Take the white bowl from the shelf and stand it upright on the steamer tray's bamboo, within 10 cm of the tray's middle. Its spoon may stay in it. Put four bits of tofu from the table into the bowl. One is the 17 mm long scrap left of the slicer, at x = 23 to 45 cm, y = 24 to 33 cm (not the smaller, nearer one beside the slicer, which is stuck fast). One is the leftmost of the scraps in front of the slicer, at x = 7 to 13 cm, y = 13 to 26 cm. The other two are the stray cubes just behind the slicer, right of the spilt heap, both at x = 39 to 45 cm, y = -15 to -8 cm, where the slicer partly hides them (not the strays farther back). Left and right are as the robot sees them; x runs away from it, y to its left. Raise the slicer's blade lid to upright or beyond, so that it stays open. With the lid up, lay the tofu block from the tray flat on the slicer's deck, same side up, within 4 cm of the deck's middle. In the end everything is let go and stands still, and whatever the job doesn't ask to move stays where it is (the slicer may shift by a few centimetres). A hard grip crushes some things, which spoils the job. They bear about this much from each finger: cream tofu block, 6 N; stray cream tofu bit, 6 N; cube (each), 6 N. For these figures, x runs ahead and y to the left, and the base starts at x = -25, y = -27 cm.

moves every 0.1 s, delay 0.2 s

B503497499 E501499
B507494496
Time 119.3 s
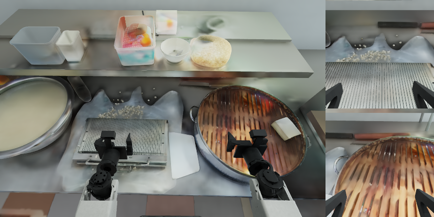C555 R582647321503534594600499497089e572638162 L457649323502536593600501498089e459638163 E500555

B511491494
B514489493
B515488493
B515488493
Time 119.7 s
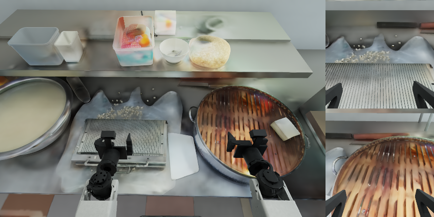C555 R580649324503534594600499497089e572640165 L456651325501536593600501498089e459640165 E500555

B515488493
B515488493
B515488492
B511491495
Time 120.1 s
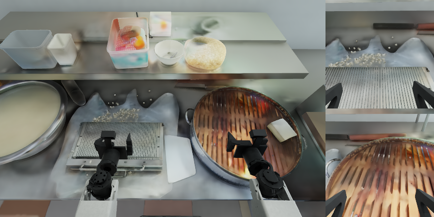C555 R576650322502534594600499499089e569642162 L452652321500536593600501499089e456641161 E500555

B507494497
B504496499
hold
hold
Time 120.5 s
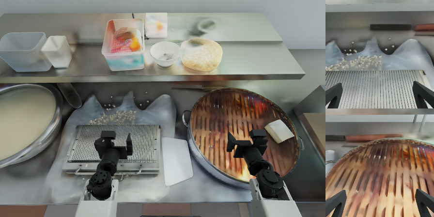C556 R582652324502534594600499499089e574643165 L457653323500536593600501499089e461642164 E500555

hold
hold
R494496507499496496460 L485501501498500500500
R487492513497492493460 L470502502496500500500
R484487518497490491470 L461501503496499501500
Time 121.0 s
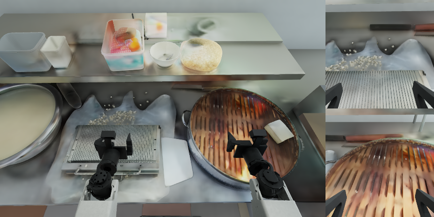C556 R581652324501535594600498499075e577643166 L457654323502537593600500498089e460643165 E500555

R485484520498490491490 L463499505496500501500
R485485519498490491500 L466502504496501500500
R485486518498490491500 L466502504496500500500
R486486518498490491500 L463502504495500500500
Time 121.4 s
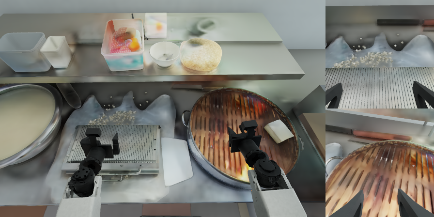C556 R575648330493540591598487514044e586646174 L442654324501542591600501498089e453643167 E500555

R485486518497490490500 L464501505495500500500
R486486519497490490500 L464500505496500500500
R486486519498490491500 L464501504496500500500
R488486519498490491500 L464502504496500500500
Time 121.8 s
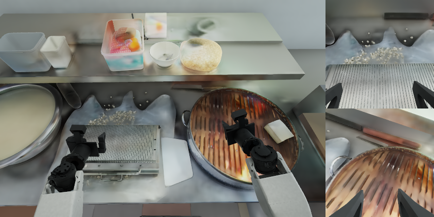C556 R568643337485546588593476528044e598647187 L427655325501548588600500499089e445644171 E500555

R487487518497490491500 L463502504496500501500
R488486519498491490500 L463501505496500500500e467495510
R488486520498491490500 L463501504495500500500e465493510
R487487519498491491500 L463501504495500501500
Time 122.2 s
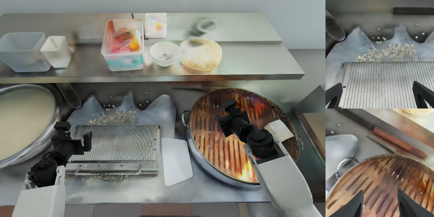C556 R562640342479551583586469541044e608646200 L414656326501552585600500499089e437643175 E500555

R489486520498491491500 L462500504496500501500
R489486521498491490500 L464501505496501500500
R489486521498491490500 L463501504495500500500
R489486521498491491500 L461500504495500501500
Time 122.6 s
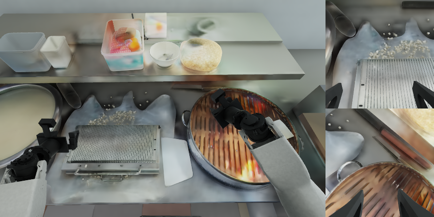C556 R555636349474559577573460555044e615643218 L398657327501558581600499499089e423640179 E500555

R482486521497491493500 L462499505496500500500e464485509
R479490518497490493500e490496539 L463501504495500500500e463483508
R482484525498490490500 L476500502497500501500
R480484528497488488500 L489499501
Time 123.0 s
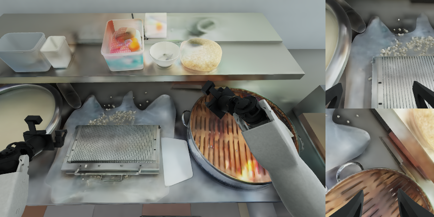C556 R549633355472566569559455567044e614641232 L384657329502563577600498499089e414636182 E500555

R477483531496485486500e509470567 L501502500
R478481536496484484500e504466571 L503503499e492494496
R474478539495482482500e497462575 Le490492496
R470478539494480481500e490459578
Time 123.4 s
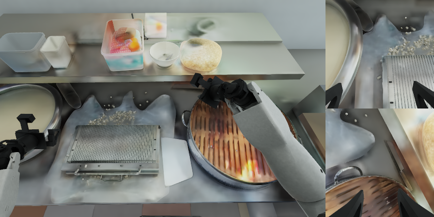C556 R542629363471573562543452576044e614635249 L381657329501564577600499500089e408634183 E500555

R468476542494479480500e484456579
R466474545494478479500e477452580
R463473546493477478500e470449581 Le489492497
R462472547493476477500e465444581 Le487490496
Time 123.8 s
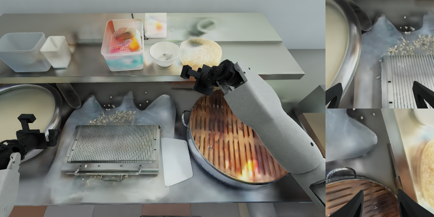C556 R535626371472580553523452585044e612626266 L381657329501564577600500499089e406632182 E500555

R461471548493475476500e461439580
R460470549493475475500e458433578
R462472550493476476500e456433572
R465475549494479478500e455435565 Le489492497
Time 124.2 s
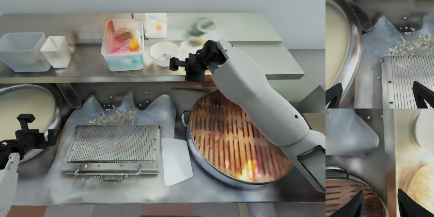C556 R526623380476587543499455589044e605616282 L381657329501564577600500499089e403630181 E500555

R470478544495482481500e459441555 Le487490497
R475483539496486486500e464450544
R480487533497490490500e471461532
R486491525499495494500e479473521
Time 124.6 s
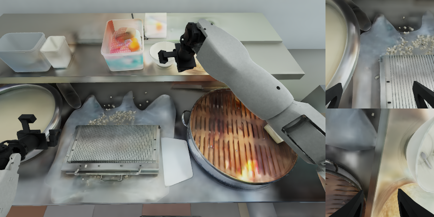C556 R518620391485592535477462590044e597603295 L381657329501564577600500498089e402628181 E500555

R491495514 Le489491498
R494499506500498500500 Le487489497
R497506506
R497505507
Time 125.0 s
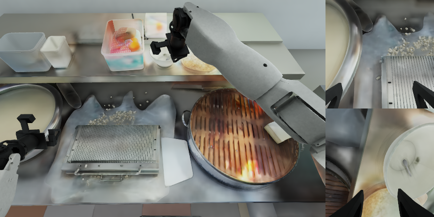C556 R514616398488593534470464588044e590594302 L381657329501564577600499500089e401628180 E500555

R494503506499499499500e497491505
R493502504e498490506 Le489490498
R497497504 Le489490498
R499494503
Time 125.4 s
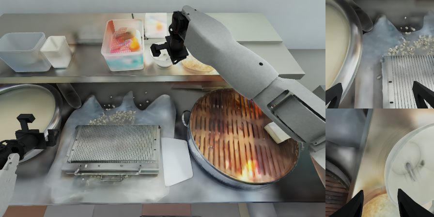C556 R513621400489594531469467589044e588594303 L381657329501564577600500499089e398626180 E500555

R499497501
hold
hold
hold
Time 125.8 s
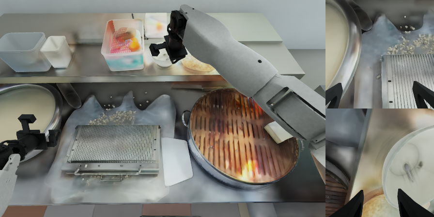C556 R513620400489594532468466589044e588592304 L381657329501564576600500499089e396624180 E500555

hold
hold
R498509504
R496517507
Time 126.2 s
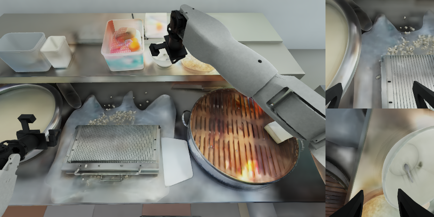C556 R512620401489594532468466589044e588592304 L381657329501564577600499499089e396624180 E500555

R496523507
R495521505
R496517502
R498510500500500500460
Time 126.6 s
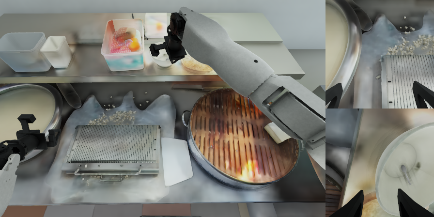C556 R512624405488594533469465588044e586593304 L381657329501564577600500499089e396624179 E500555

R499504499500500500460
R500502499500500499471
R500503499500500499491
hold
